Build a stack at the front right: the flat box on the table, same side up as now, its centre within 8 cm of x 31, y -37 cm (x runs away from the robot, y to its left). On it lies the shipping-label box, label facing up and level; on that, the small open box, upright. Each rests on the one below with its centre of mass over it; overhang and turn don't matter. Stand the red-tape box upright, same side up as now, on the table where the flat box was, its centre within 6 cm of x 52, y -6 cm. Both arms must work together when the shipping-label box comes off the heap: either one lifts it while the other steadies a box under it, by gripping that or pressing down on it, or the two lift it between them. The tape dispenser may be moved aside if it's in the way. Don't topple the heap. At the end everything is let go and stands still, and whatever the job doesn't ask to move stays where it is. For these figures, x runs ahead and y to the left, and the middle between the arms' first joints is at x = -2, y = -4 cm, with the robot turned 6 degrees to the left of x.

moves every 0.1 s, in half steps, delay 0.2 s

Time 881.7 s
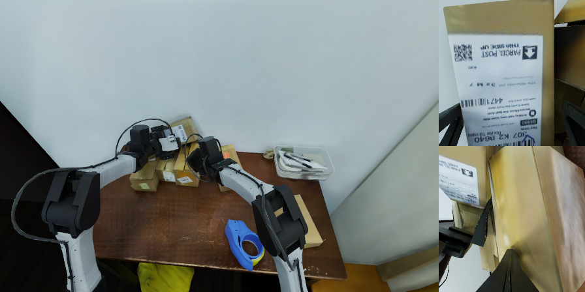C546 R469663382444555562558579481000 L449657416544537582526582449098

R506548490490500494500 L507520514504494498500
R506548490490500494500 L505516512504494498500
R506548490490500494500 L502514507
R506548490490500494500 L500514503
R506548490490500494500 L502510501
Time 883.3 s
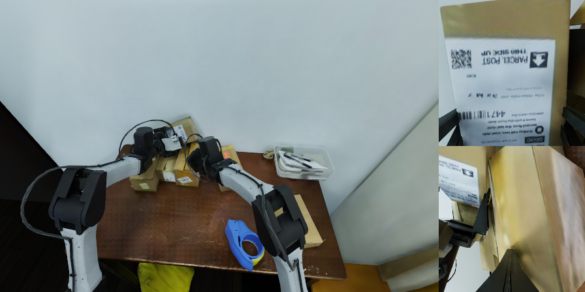C546 R469663382444555562558579481000 L450658419541531586530584455086

R506548490490500494500 L512426479
R506548490490500494500 L519398474
R506548490490500494500 L526374472507506498490
R505534491491500495500 L531346469514508496490
R505522491493500496500 L533326470519508495490
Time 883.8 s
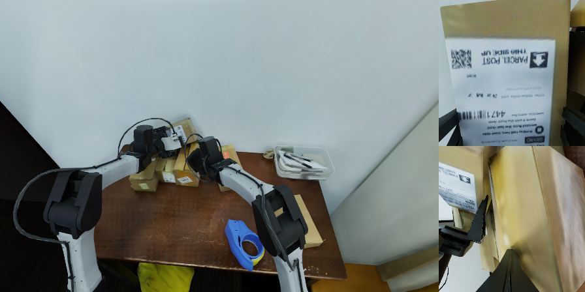C546 R469663382444555562558579481000 L450656416538539584530581449086

R505522491494500495500 L525324474521504494490
R505522491493500496500 L514328477521502494490
R504522493495500496500 L506354484521500494490
R504520493495500496500 L503376487519500495490
R505522491493500496500 L499402489517500496490
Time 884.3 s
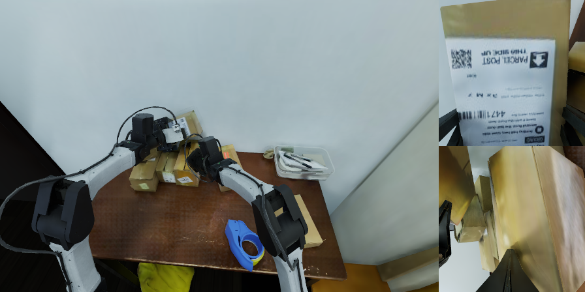C546 R469663382444555562558579481000 L456640411541540582528580447086

R505522491493500496500 L496414492515500497490
R505522491494500495500 L496414492517500496490
R504522493495500496500 L496414492518500497490
R504522493494500498500 L498414493518500497490
R505522491493500496500 L498414493518500497490
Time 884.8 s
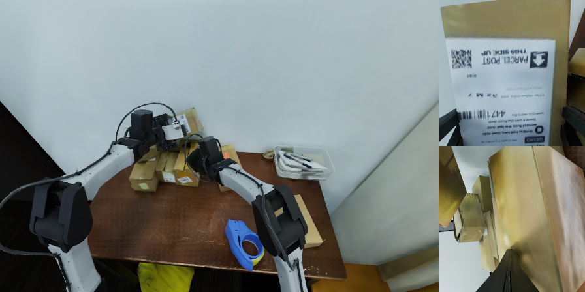C546 R469663382444555562558579481000 L456637410541540582528580447086

R505522491493500496500 L498414493518500497490
R505522491493500496500 L498414493518500497490
R504522493495500496500 L498412493518500497490
R504522493495500496500 L496422492515500497490
R505522491493500496500 L497448495510500498490
R505522491493500496500 L497478497
R505522491493500496500 L498490499
R504522493495500496500 L498490499
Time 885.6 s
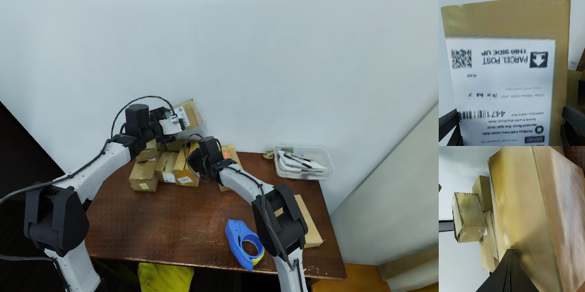C546 R469663382444555562558579481000 L456627409542533585529583453086

R504522493495500496500 L498490499
R505522491493500496500 L498490499
R505524491493500496500 L498490499
R505522491493500496500 L498490499
R505522491493500496500 L498490499
R504522493495500496500 L498490499
R504522493495500496500 L498490499
R505522491493500496500 L498490499
R505522491493500496500 L498490499
R505522491494500495500 L498490499
R505504491497500497500 L498490499
R506486490500500500500 L498490499
R510440485507500504500 L498492499
R512394479516500508500 L500492500
R547362466523500498500 L500494500
R577328460532502490500 L499498502
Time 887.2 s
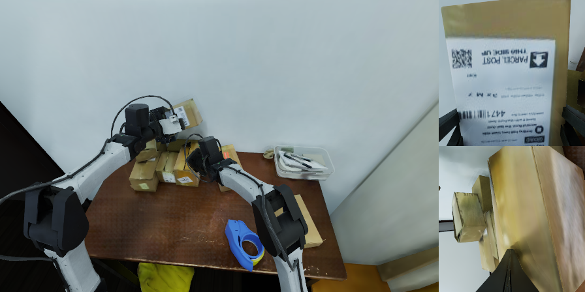C546 R470663381445556562558579481000 L456627409542533585529583453086

R622308454540504474500 L506500492498500499490
R659312450543506458500 L514500486494500498490
R689332449545510443514 L534502466485502496490
R695346447545508436506 L551502451478504492490
R700362438540510437507 L577496429469504487490
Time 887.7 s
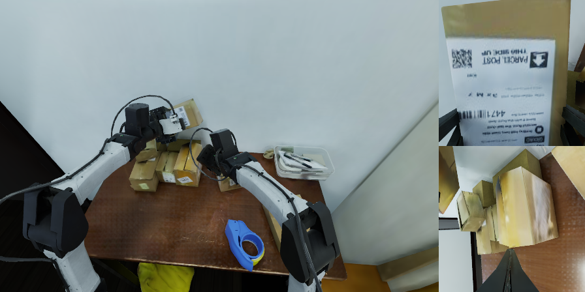C546 R488646371456562565572568484002 L457627408542535584529582451086

R704372434536512439500 L592492415463504485490
R705388424529518443525 L605488403457502480490
R704402415522520448521 L610490399454502477490
R703414407516524453533 L613496396451500477490
R702420405513524456524 L613502396450498476490
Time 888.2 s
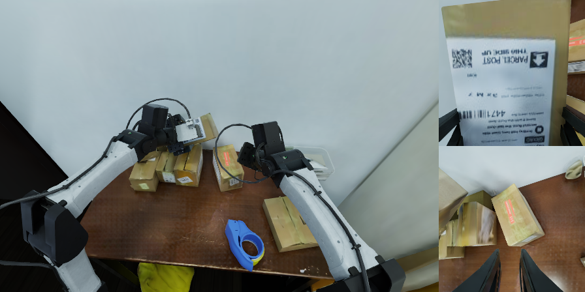C546 R527630358487566574592537484026 L476629390549555568528564428086

R697424402512524458535 L619516399450498479490
R693428398509524458524 L622536401447498482490
R679436405508522462527 L626562405448498485490
R664442416507520464516 L626578405449498489490
R644454440506520474511 L626588402452498491490
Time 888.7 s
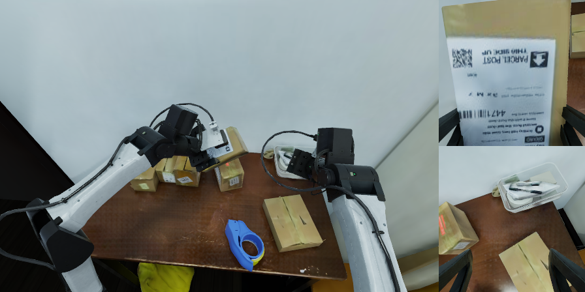C546 R570622342521566572592512462082 L500624365559564548531537412086

R626462459505518481500 L627588401455496494490
R602466478507516488500 L626588402460496495490
R585464492511516491500 L626590405463496495490
R554456495515510492500 L622590414466494497490
R535448495516508493500 L616590420467494499490
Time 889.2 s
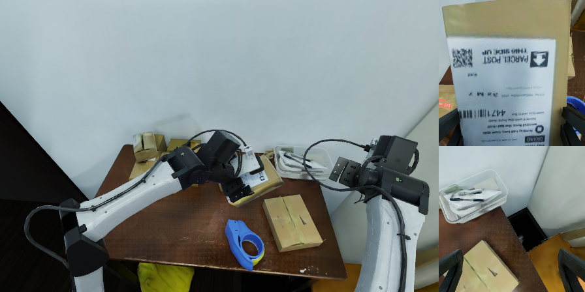C546 R601624333542568560583498444097 L526635341566570528528512405086

R514442493518502491500 L601598451474492499490
R504442495518500491500 L586608478480492502490
R497444495518498491500 L566614506488492505490
R497442495518498491500 L554614519492494506490
R497444495518498491500 L546606520495496506490
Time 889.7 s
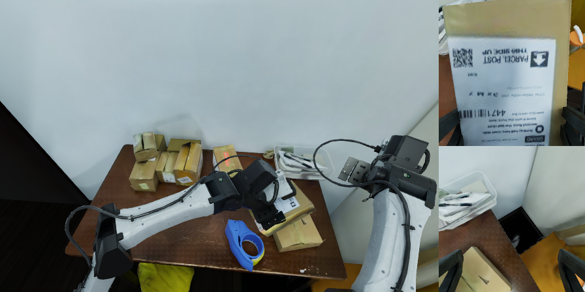C546 R607625334545568558580498440097 L547647327569570518528497404086

R498444493518500491500 L541598519496498507490
R498444493518500491500 L532584514496498507490
R496444492518500491500 L525572511498498506490
R496444492518500491500 L518558507
R496444492516500493500 L512550505
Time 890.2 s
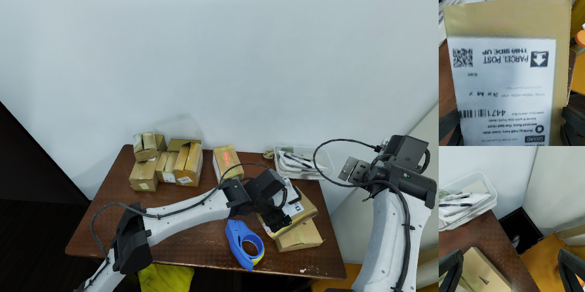C546 R607625334545568558580498440097 L554660330569571518530495405086

R496444492516500493500 L510550503498500506490
R496444492518500491500 L510552503498500506490
R496446492516500493500 L509552502496500507490
R496446492516500493500 L509552502496500507490
R496446492516500493500 L509552502496500507490
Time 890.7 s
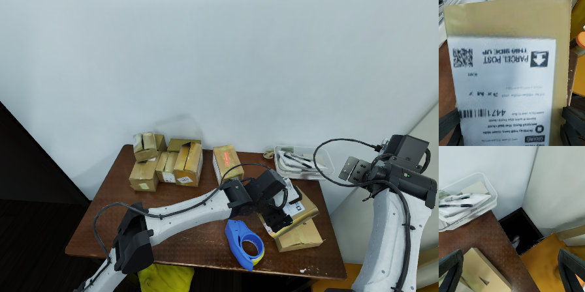C546 R607625334545568558580498440097 L555660330569570518530495405086

R496446492516500493500 L507554501496500507490
R496446492516500493500 L507556501496500507490
R496446492516500493500 L506556502496500507490
R495454491514500493500 L506556502496500507490
R494462492512500495500 L507556501495500509490
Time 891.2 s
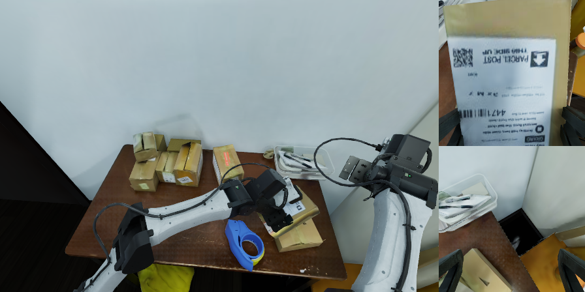C546 R608623334546567559580498440097 L555659330570569518530495405086

R495472493509500495500 L504558501495500509490
R497482497505500497500 L506556502495500509490
R498486496 L504558501495500509490
R498486496 L504556501495500509490
R498488496 L504558501495500509490
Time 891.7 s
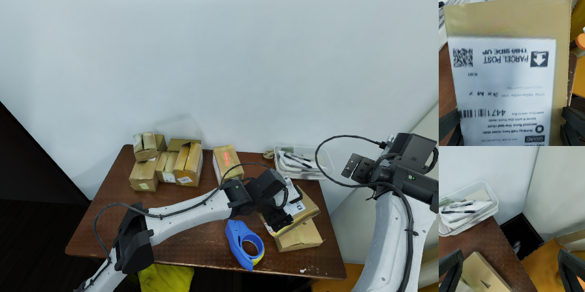C546 R607620334547564561580499440097 L555659330570569519530495405086

R498488496 L504556501495500509490
R497488495 L504558501495500509490
R497488495 L504558501495500509490
R498488496 L504558501497500510490
R498488496 L504558501497500510490
R498488496 L504556501495500509490
R497488495 L504556501495500509490
R500500500500500500500 L500500500500500500490
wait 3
L500518500499500502509
L502534501
L504560501498500506500
L504588501495500509500
L515594504495500509500
L522600508495500509500
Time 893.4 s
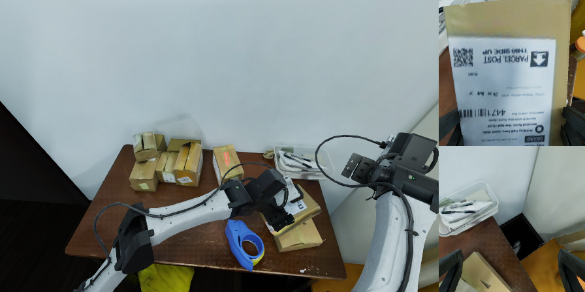C546 R607620334547564561580499440097 L556659331572567519530496405086

L529604512495500509500
L537596512496500507500
L541580513499500502500
L542582515499500502509
L537592512
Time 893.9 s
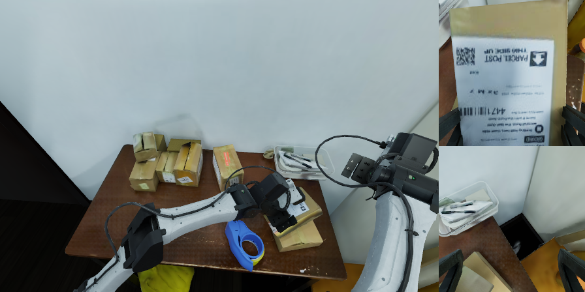C546 R607620334547564561580499440097 L561665333573566520530495405086

L535596511498500506500
L525592508496500507500
L517588504497500510500
L509582502497500510500
L504578501495500512500
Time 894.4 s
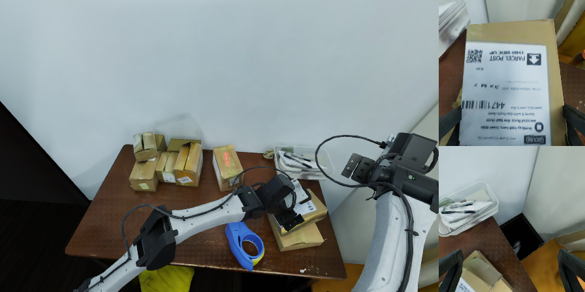C546 R607620334547564561580499440097 L569668336576562521530496405087

L500576500495500512514
L501576498495500512511
L500574500495500512506
L500572500495500512500
L500572500495500512500
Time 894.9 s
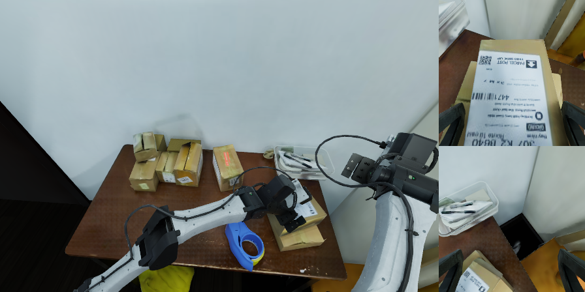C546 R607620334547564561580499440097 L569668336576562521530496405097

L500572500497500510500
L495556496497500510500
L491542495497500510500
L481518492496500507500
L473490488499500504500
L460462482502500501500
L454434480503500497500
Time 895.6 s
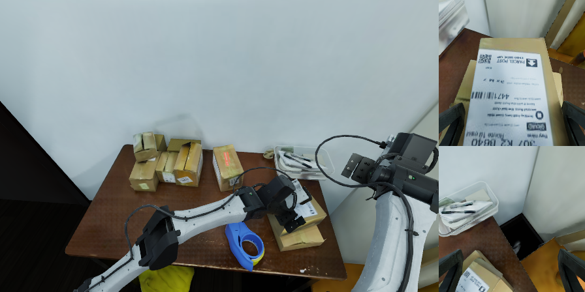C546 R607620334547564561580499440097 L568669336575562521530496405097

L433414480505498491500
L417410480506494490500
L381422502504482495500
L356434526500470500500
L328454556498456506500
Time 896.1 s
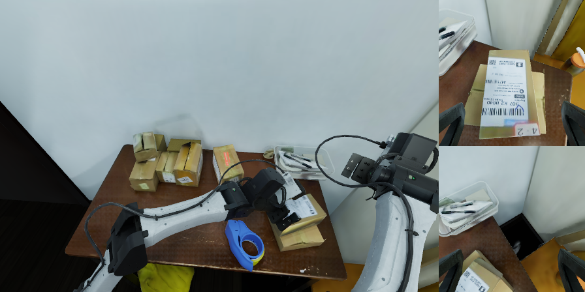C546 R607620334547564561580499440097 L557649331579557523530497405097

L306472585497442510500
L291486597493434515500
L289492597493432515500
L289496600494430516500
L289500603494428516500
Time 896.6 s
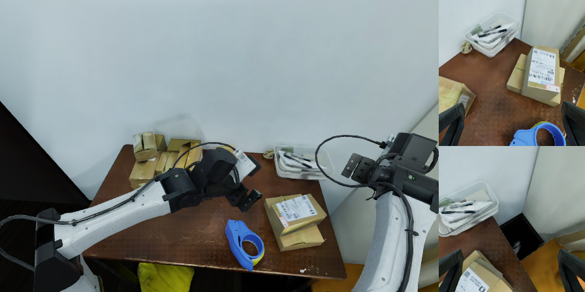C546 R607620334547564561580499440097 L520631340569556545556497417097

L295516608495424519500
L303532611496422520500
L314552616496420523500
L322562617497420526500
L328574615497420529500
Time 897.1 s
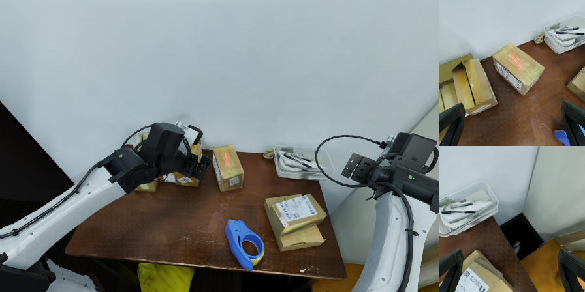C546 R607620334547564561580499440097 L473624362533559574591503458097

L336586618496420530500
L340590622494420529500
L342580623498420527500
L354580618502432523500
L366586610502442520500
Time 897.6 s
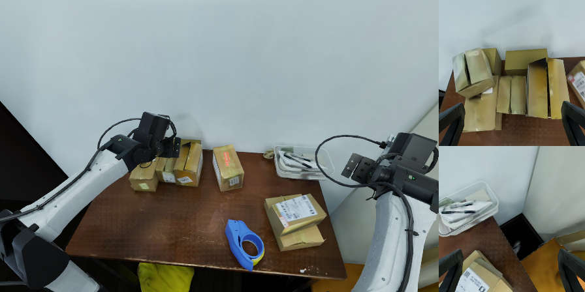C546 R607620334547564561580499440097 L444632380489561578599516501097

L393594590499460517500
L415596577497474513500
L442586553494486510500
L456578537489492509500
L471566520488496508500
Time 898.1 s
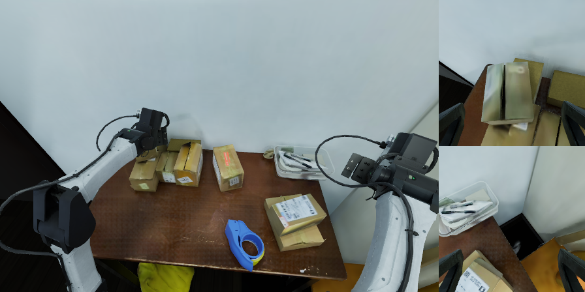C546 R607620334547564561580499440097 L423642399463555575593520531097

L478558513488498508500
L482554509488498508500
L485554508488498508500
L485554508489498507500
L484554507489498507500
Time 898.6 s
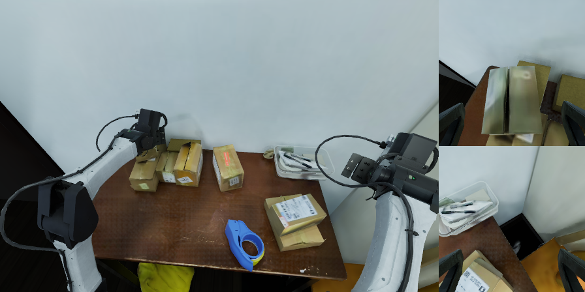C546 R607620334547564561580499440097 L421645402461555574592521532097

L484556507488498505500
L483558504486498507500
L485558506486498507500
L485558506486498507500
L485556506486498507500
L485558506486498507500
L485556506486498507500
L500500500500500500500
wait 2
L494504501
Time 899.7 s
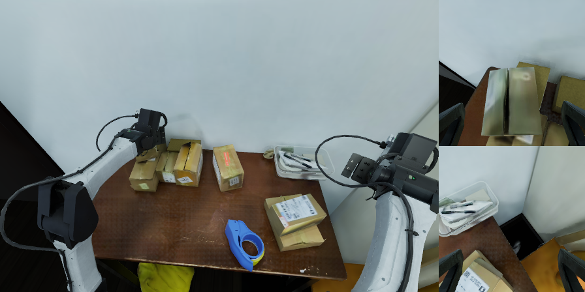C546 R607620334547564561580499440097 L421644402461554575592521532097

L493506499
L494506501
L486534501492498504500
L479562503485496506500
L473592504479496509500
L465620507474496512500
L463634510474496512500
L464640509474498512500
L465622505478500508500
